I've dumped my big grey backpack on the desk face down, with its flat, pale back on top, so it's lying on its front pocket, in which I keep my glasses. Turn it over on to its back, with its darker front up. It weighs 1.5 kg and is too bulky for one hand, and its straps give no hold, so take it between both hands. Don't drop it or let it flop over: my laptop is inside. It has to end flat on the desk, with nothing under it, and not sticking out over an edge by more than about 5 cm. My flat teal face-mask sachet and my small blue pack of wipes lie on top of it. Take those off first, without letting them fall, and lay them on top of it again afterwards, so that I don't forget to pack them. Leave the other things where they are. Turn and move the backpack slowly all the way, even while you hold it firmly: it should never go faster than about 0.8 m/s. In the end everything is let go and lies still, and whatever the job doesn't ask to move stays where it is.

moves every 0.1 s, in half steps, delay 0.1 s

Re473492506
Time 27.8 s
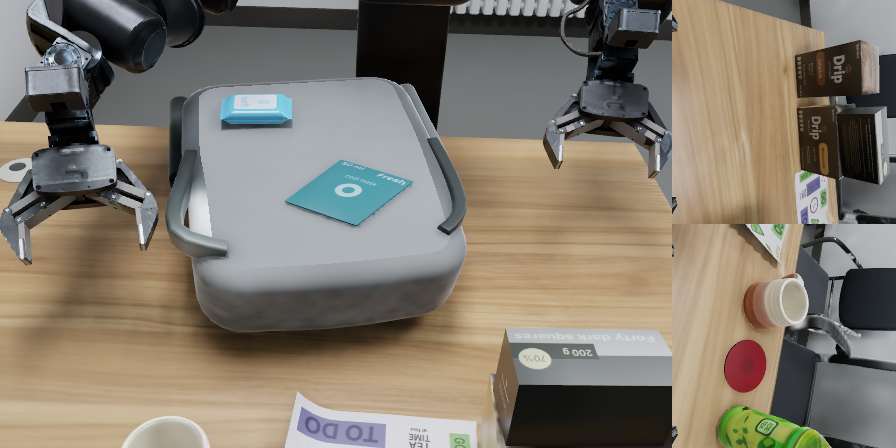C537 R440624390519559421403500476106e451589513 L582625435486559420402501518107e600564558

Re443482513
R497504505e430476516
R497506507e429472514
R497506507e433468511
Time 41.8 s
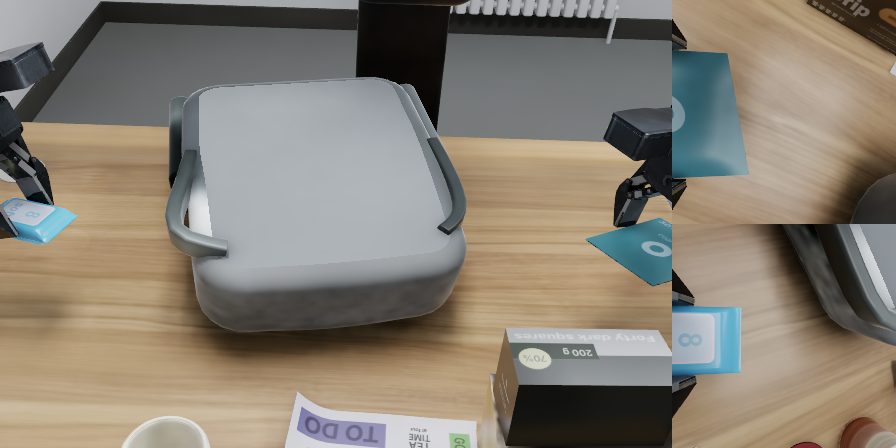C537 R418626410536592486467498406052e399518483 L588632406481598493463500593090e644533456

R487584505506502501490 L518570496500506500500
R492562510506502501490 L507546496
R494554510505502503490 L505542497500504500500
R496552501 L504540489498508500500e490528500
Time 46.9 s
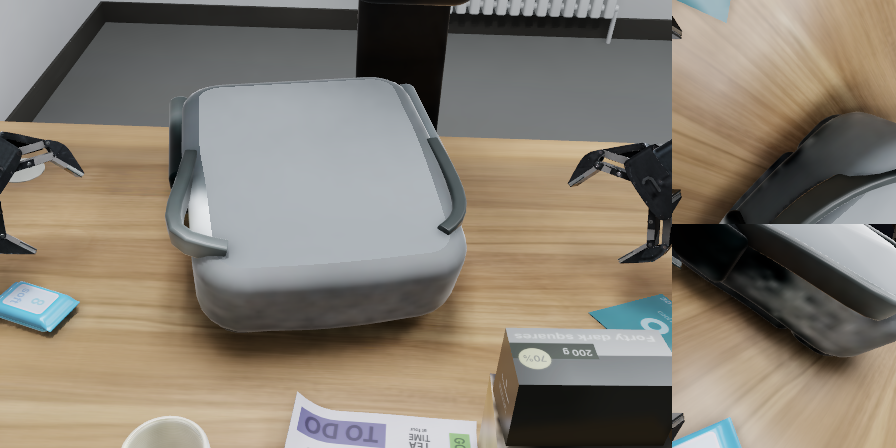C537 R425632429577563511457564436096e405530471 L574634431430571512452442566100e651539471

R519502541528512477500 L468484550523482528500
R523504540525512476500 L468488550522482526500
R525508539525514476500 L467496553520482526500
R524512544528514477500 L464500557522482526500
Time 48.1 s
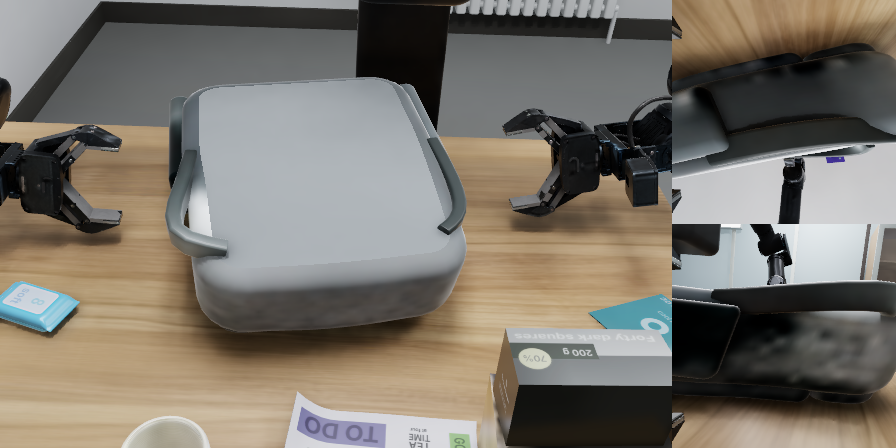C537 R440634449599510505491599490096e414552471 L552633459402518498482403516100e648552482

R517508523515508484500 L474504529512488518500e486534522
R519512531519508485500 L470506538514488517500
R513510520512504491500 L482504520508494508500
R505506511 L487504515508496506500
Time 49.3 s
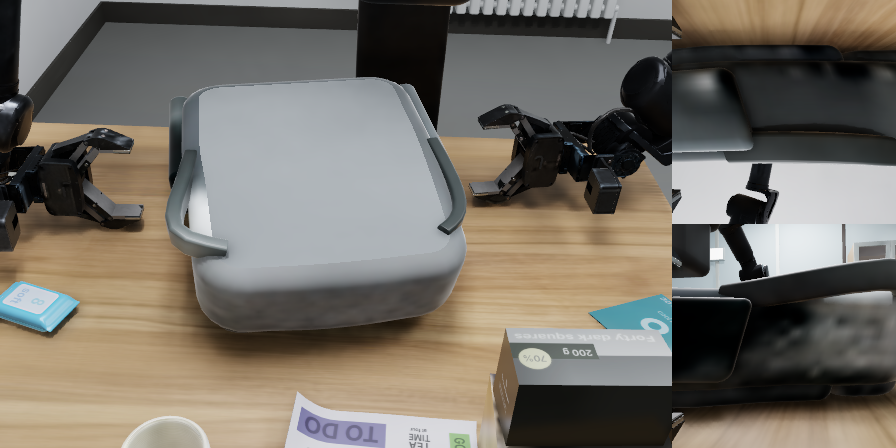C537 R443635452600500500500600500096e417558473 L544634468401500485500400501100e644562487

L495500505
L497500503
L497500503
L497500503
L497500503
hold
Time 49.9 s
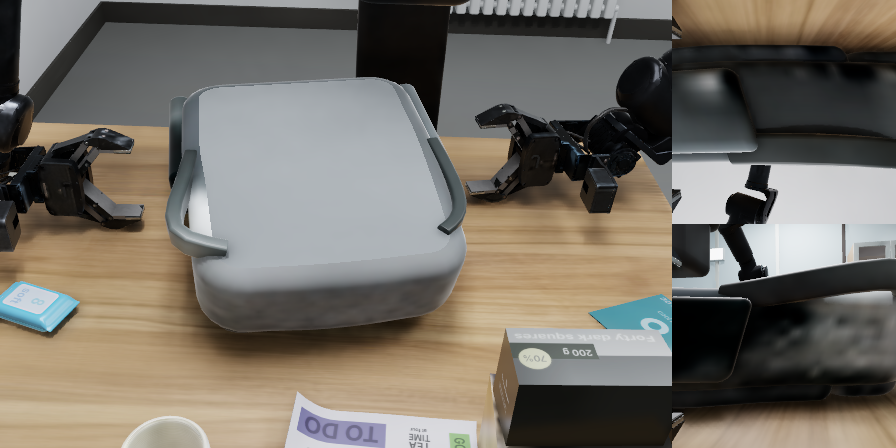C537 R443635452600500500500600500096e417558472 L544634469401500485500400501100e643563487

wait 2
R519500504498492500500 L477502497502500500495
R537500508498486500500 L459502493502500500495
R536494498498488498500 L461498492
R527494494498492500500 L469498491
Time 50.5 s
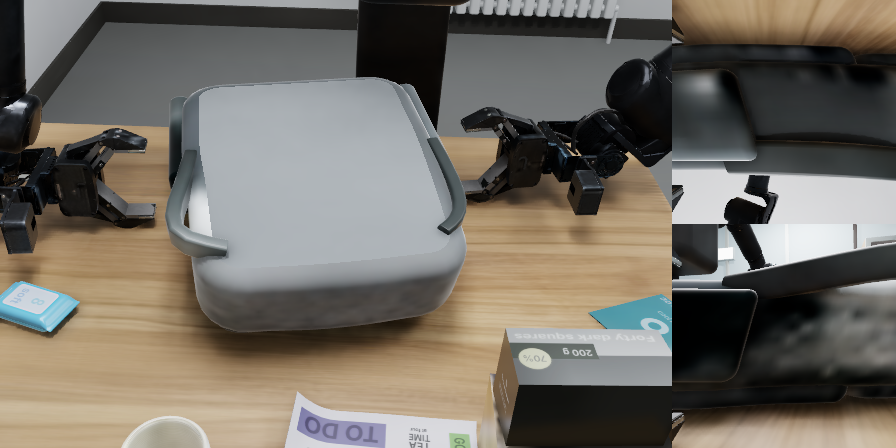C537 R448636455600500507500600501096e417556471 L538635469401500485500400499096e641565487

R524496497498492500500 L471498488
R521494495498492498500 L475496487
R513496495 L485498489
R513498493 L488498490
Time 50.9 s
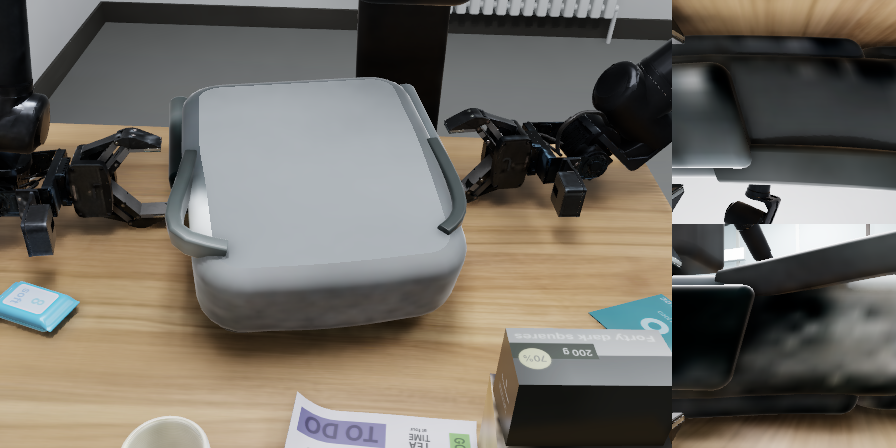C537 R452635455599500511500600501096e417555470 L534635468401500485500400499096e639567486

R513498495498496500500 L488498490
R513498495498494500500 L488498490
R515496495 L488498490
R515496495498496498500 L486498491
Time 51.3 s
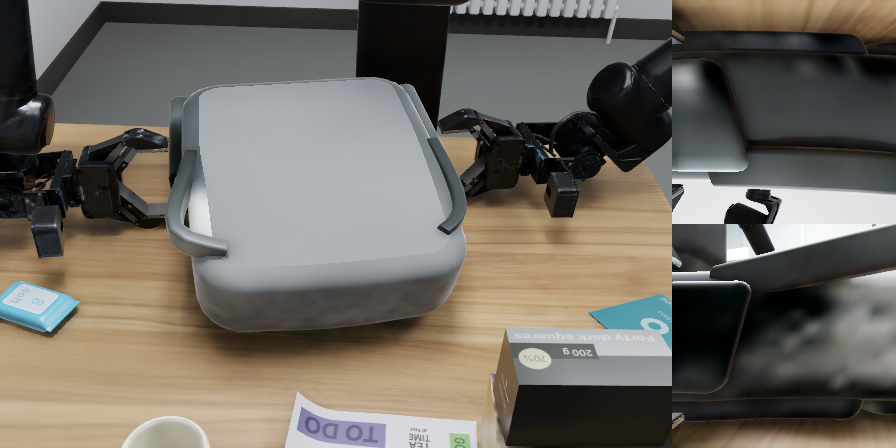C537 R454636455599501513499600500096e417555469 L531635468401500485500400499096e638568486

R511496495498496498500 L488498490
R507498494 L494498491
R505498495 L498498492
R503498493 L500498492
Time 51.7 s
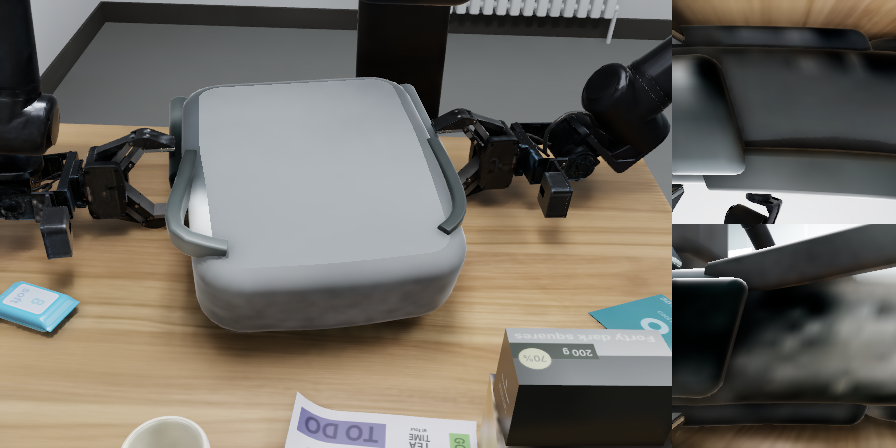C537 R456636456599500515500600500096e417554469 L530635468401500485500400499096e637569486

R501498494 L500498492
R501498494 L500498492
R501498494 L500498492
R501498494 L499498494
R499498496 L500500498
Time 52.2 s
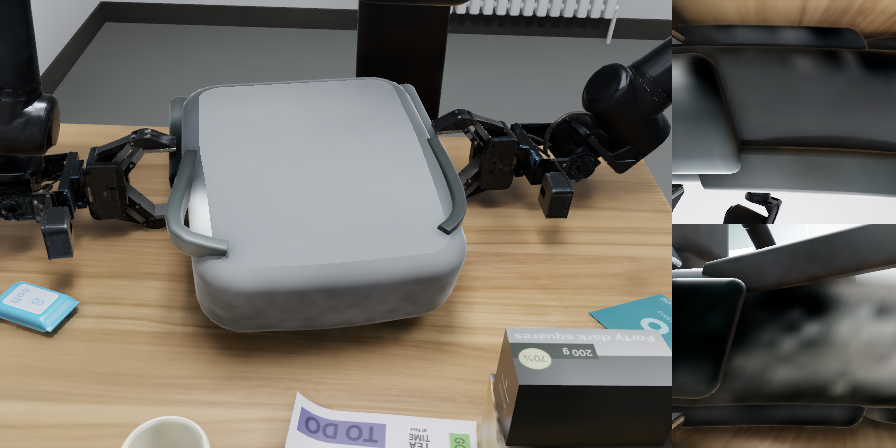C537 R456635455599500515500600500096e417554468 L530635467401500485500400500096e637569485

hold
hold
hold
R502500500500500500460 L498500500500500502460
R502500500500500500460 L498500500500500502460
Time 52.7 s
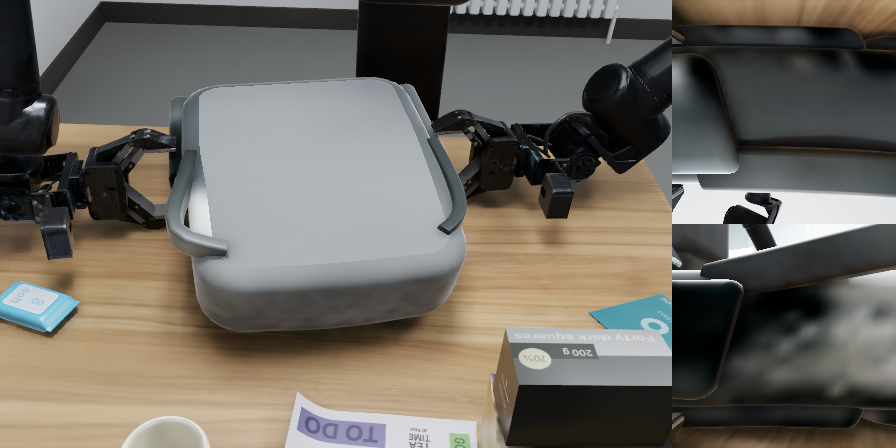C537 R456635455599500515500600499086e417554468 L529635467401500485500400500086e637569485

R504500501500500500460 L496500499500500500460
R507500503500500500460 L494498499500500500460
R507500503502498500460 L494498499500500500460
R507500503502498500460 L494496499500500500460
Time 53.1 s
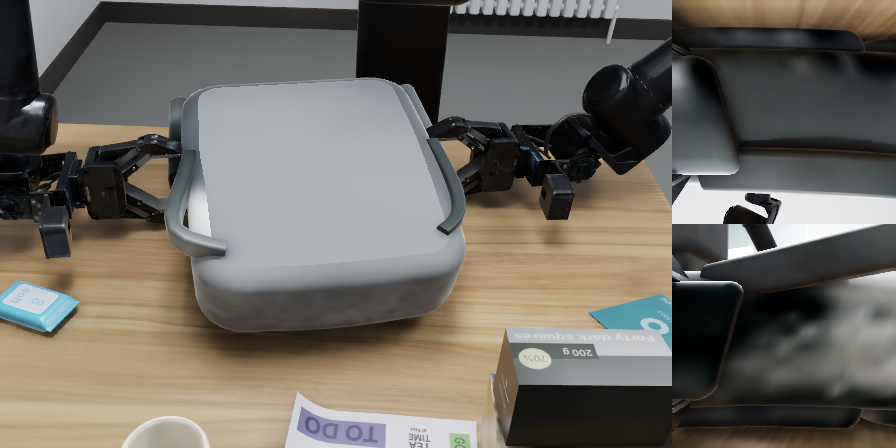C537 R456635455599501515499600499077e417554468 L530635467401500485500400499079e637569485

R509500502 L494496499
R509500502 L494496499
R509500502 L494496499
R509500502 L494496499
R509500502 L494496499
R509500502 L494496499
R509500502 L494496499
R509500502 L492496500
R509500502 L492496500
R509500502 L494496499
R509500502 L494496499
R509486502 L492482500
R509472502 L492468500
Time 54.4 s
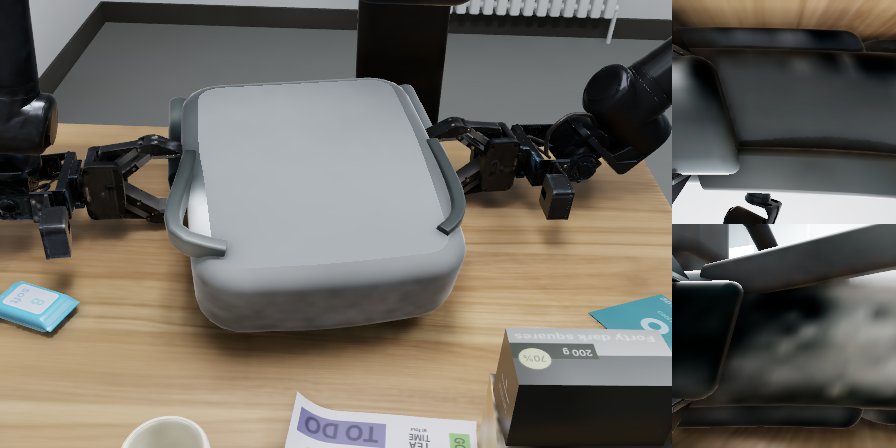C537 R456635455599502516498600500077e416552469 L530635467401501485499400499078e638568486

R514456499495502495490 L497452497492500502490
R518448496487504495490 L504442491486502503490
R526446496478504493490 L511440485478504503490
R532446495474504492490 L514442482472504502490
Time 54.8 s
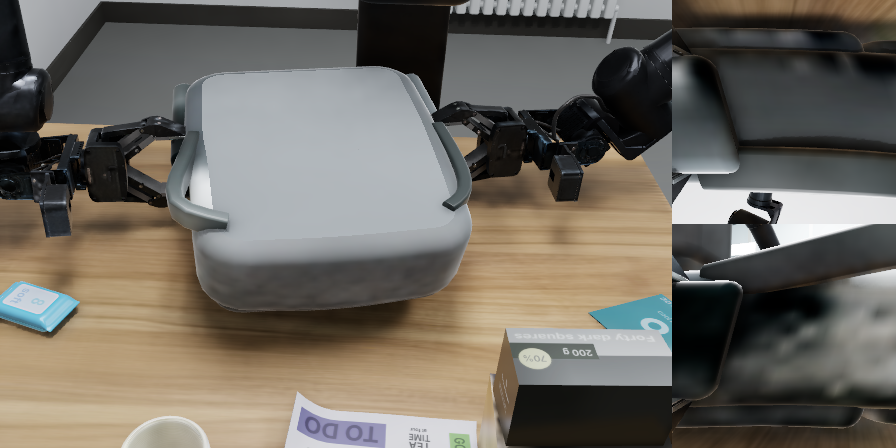C537 R457629456599502514498600494077e410545471 L532629467401502486497400505078e642563486

R538440494467506491490 L522436479466506502490
R541434491461506490490 L527428475459506501490
R542430488459506491490 L528424469457506501490
R542432486459506491490 L526426470457506501490
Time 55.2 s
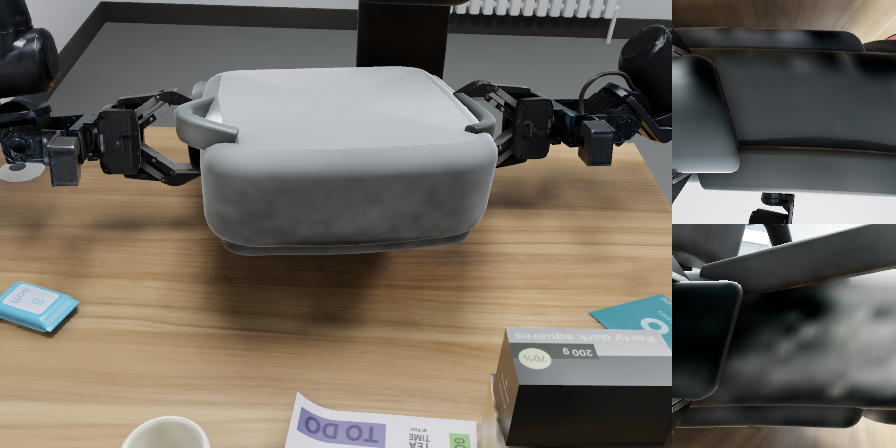C537 R464617455599503510501594466076e403536480 L539618463401502490495406532077e649554487

R542438484459506491490 L525432468457508501490
R541444483459506491490 L525438468458508503490
R540450477457506493490 L522446462458508503490
R539454471457504493490 L519450459458508503490
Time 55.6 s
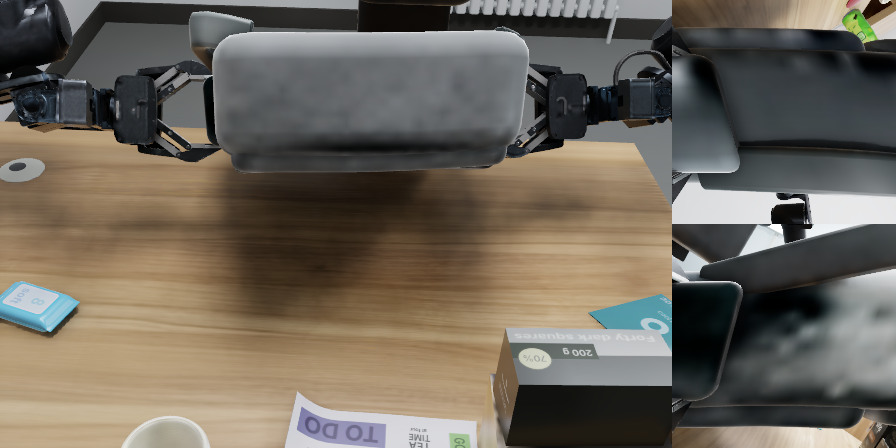C537 R471609452600503505501581441076e400532486 L546609456400502494495419559077e653546487

R537458463457504493490 L518454451458506503490
R536460461458504495490 L517456449458506505490
R535462463460502495490 L518458451458508505490
R535462463460502495490 L516458453458508503490
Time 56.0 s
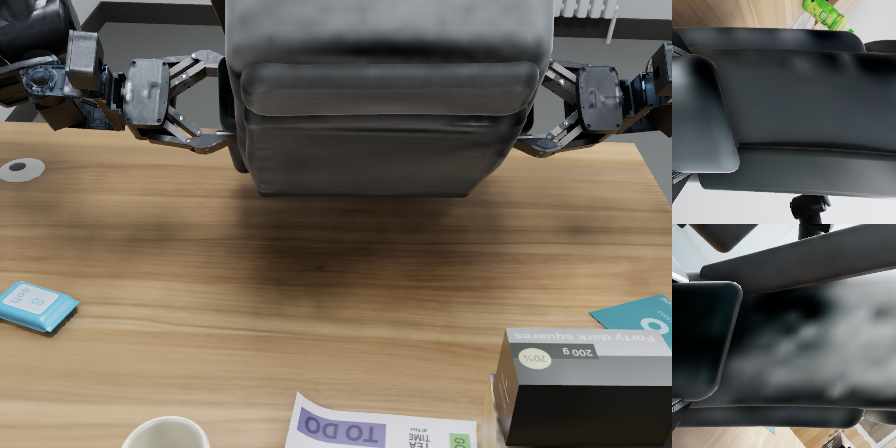C537 R475603446600502501499563422076e399532487 L551604447400502497497436577077e654543486

R534458468458502495490 L513454458458506503490e500498502
R531456475458502495490 L512450464458506503490e501500504
R530452477460500497490 L509448469458506505490
R530450477460500497490 L509446469458506505490
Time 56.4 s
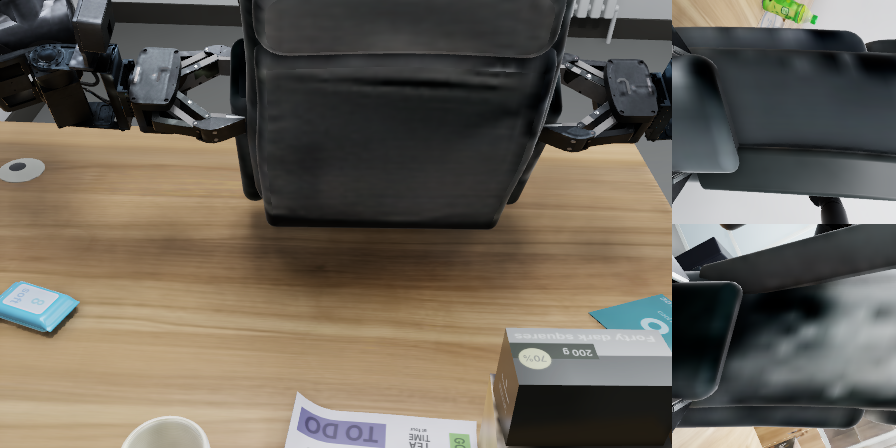C537 R480596439600502497497534406076e400532485 L556596437400502500499464593077e654542486

R525448476458500497490 L506448470456506506490
R523448476456500498490 L504448470456506506490
R519458475456498498490 L498458474456506506490
R517466474456498498490 L496466474456504506490
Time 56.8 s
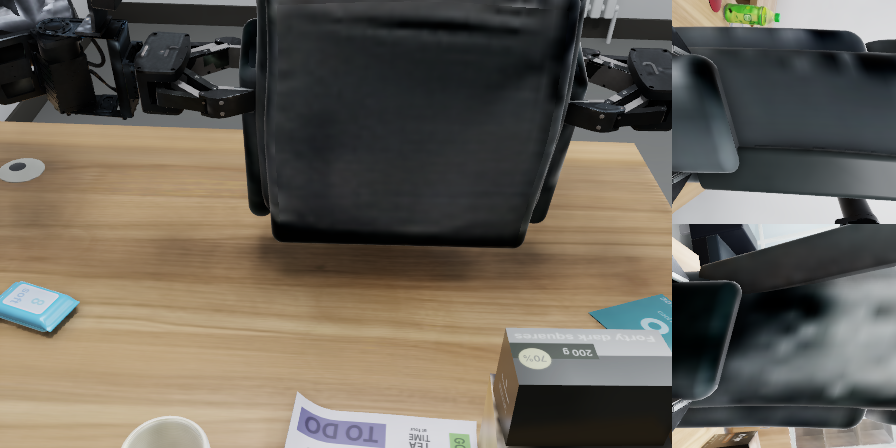C537 R483589434600502496495506400076e400532484 L559589431400502502502493600077e654542484

R515474474458498497490 L493474477458504505490
R511478477458496497490 L491476479458504505490
R509482477458496497490 L489478480458504505490
R509482477459498499490 L487480480458504505490
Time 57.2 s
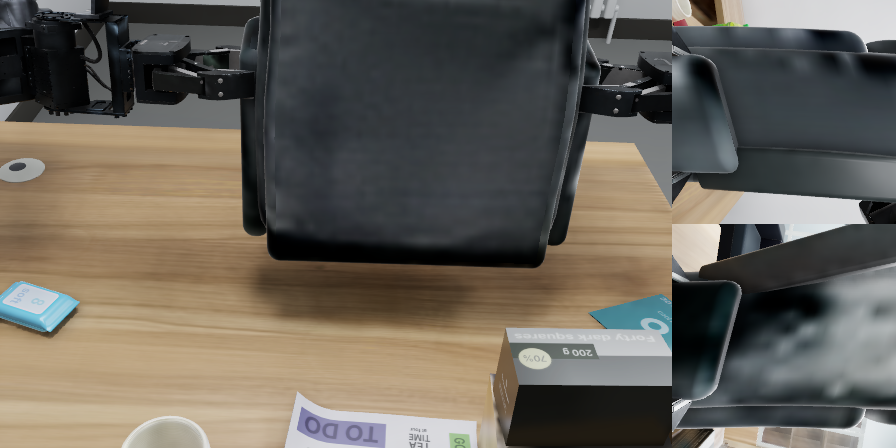C537 R483586429600502496496476403076e403534479 L559586426400502502503523597077e652546482

R510486479461498499490 L488484482458502505490
R510484479460496497490 L488484484458502505490
R510490481460496497490 L488488484458504505490
R511494483458498497490 L489492486458504505490e473542488
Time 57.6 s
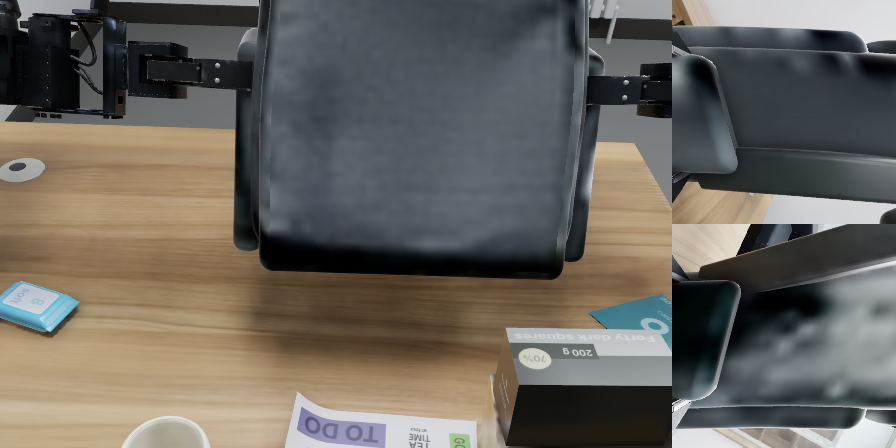C537 R483586425600503496498449414076e405537475 L559586421400502502503550587077e648551479

R509500486458498497490 L489500488458504505490e469546491
R510504488460498497490 L490506492459502507490
R510512490460498495490 L491516496459502507490
R511518493462498494490 L491520498460502505490
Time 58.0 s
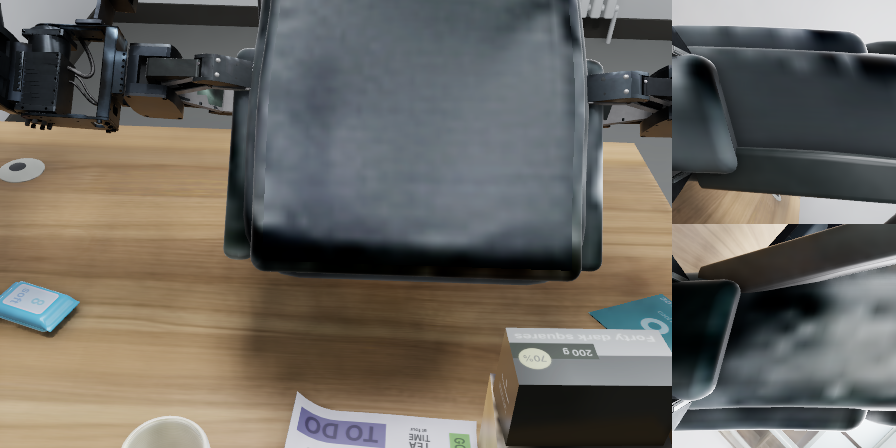C537 R483589422600504497501425434076e408543473 L559589419400502503503574568077e641560476

R511528495462500494490 L492532500460500505490
R512536497462500494490 L492540502461502507490
R513548501466500493490 L493550504464502506490
R513554501468500493490 L493558504466500506490
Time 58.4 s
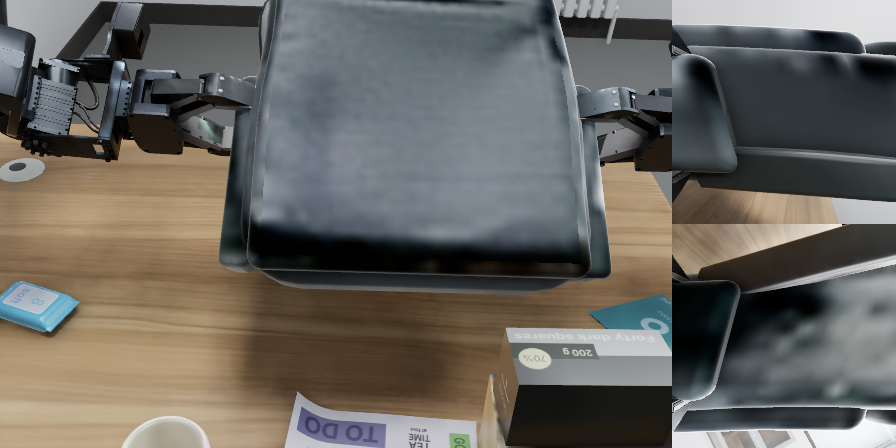C537 R482600423600504497503410457076e412551474 L558599420400502504504590544077e633569475

R515538503476502493490 L495542503475498508490
R517536504476500493490 L497546505471500509490
R517546511474498492490 L496554509465502508490
R517550511474500494490 L496560511465500508490
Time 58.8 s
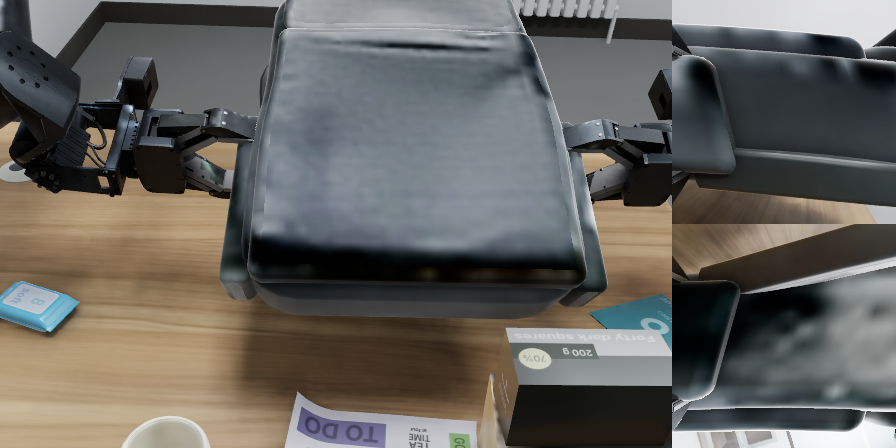C537 R482612424600503497502403475076e414556475 L558610421400503504504595530077e629572474

R517554519476500495490 L496566519465500508490
R514556528476498495490 L494566530467502507490e512498518
R514556534478498495490 L492560537474504504490e509498514
R514534524488500494490 L492536526486504503490
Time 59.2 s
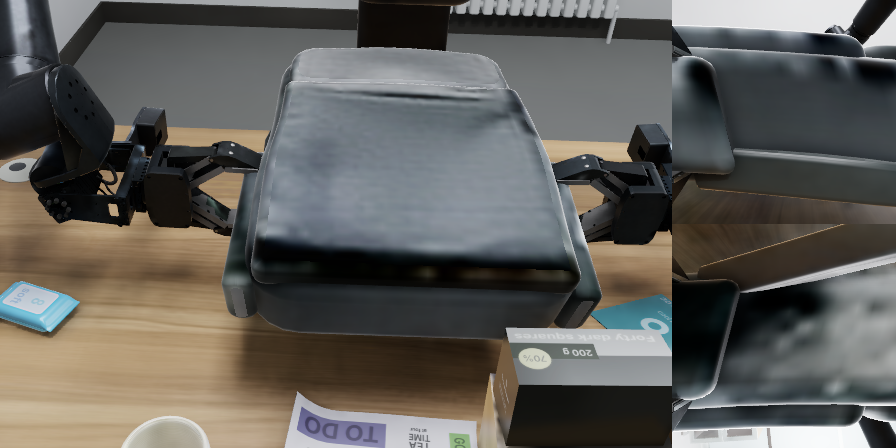C537 R483625427600504497504400494076e417560477 L559625424400501502501600508077e629573477

R513528522490500494490 L491530525488504503490
R515528519487500495490 L493532522484502504490
R513522520490500494490 L490526521491502504490
R511518514497500495490 L489522515
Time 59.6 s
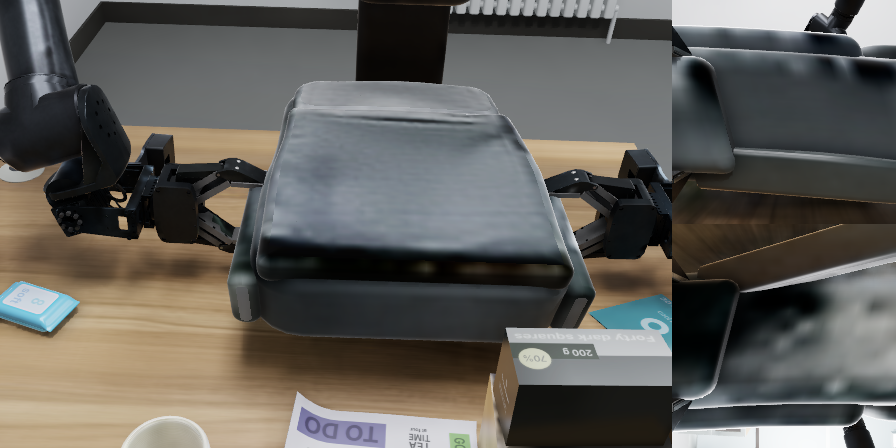C537 R483632431600504496504400502076e418563478 L559631428400501503501600499077e628574479

R512516508497500495490 L490518508497500503490
R511514504497500495490 L491516506
R511506504499500494490 L491510506
R511504502 L491508504
